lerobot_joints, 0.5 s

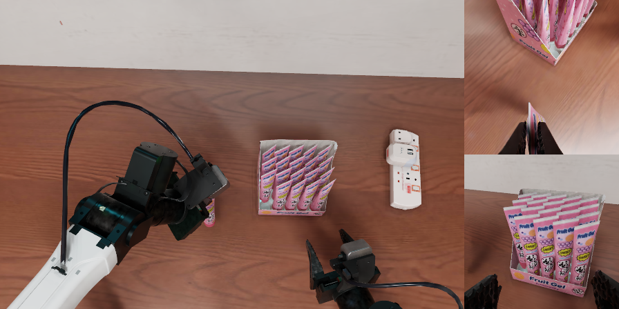R joints 21 18 8 -2 1 0, 244 -165 188, 92 32 -22, 33 -95 1, 65. L joints -24 80 63 -38 19 26, 312 60 195, 36 -51 -78, -82 -57 0, 6. Camera 75 -4 878, 44 2 -90, 4 -100 0
{"right_j1.pos": 20.8, "right_j2.pos": 18.4, "right_j3.pos": 7.8, "right_j4.pos": -1.7, "right_j5.pos": 1.0, "right_j6.pos": 0.5, "right_grip.pos": 68, "left_j1.pos": -24.4, "left_j2.pos": 80.1, "left_j3.pos": 63.4, "left_j4.pos": -38.3, "left_j5.pos": 19.5, "left_j6.pos": 25.5, "left_grip.pos": 7}

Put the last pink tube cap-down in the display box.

{"right_j1.pos": 20.8, "right_j2.pos": 18.4, "right_j3.pos": 7.8, "right_j4.pos": -1.7, "right_j5.pos": 1.0, "right_j6.pos": 0.5, "right_grip.pos": 68, "left_j1.pos": -24.4, "left_j2.pos": 79.9, "left_j3.pos": 65.2, "left_j4.pos": -39.1, "left_j5.pos": 19.3, "left_j6.pos": 25.3, "left_grip.pos": 0}
